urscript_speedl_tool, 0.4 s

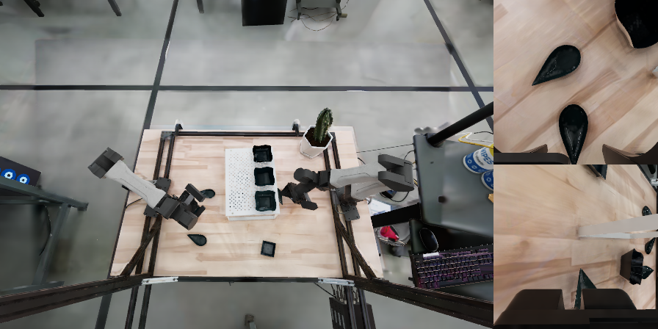R 177 1013 276, -63 70 -34, -74 -67 -1, 0. L -260 989 169, 25 93 28, 76 0 -65, 72. Camera 1051, 0 92 39, 100 0 0

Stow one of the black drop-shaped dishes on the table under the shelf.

speedl(in_tool([0.000, -0.001, 0.000, 0.00, 0.00, -0.01]), a=5) # right
rq_move(255) # right
speedl(in_tool([0.000, 0.000, -0.001, 0.00, 0.00, 0.00]), a=5) # left
rq_move(7) # left
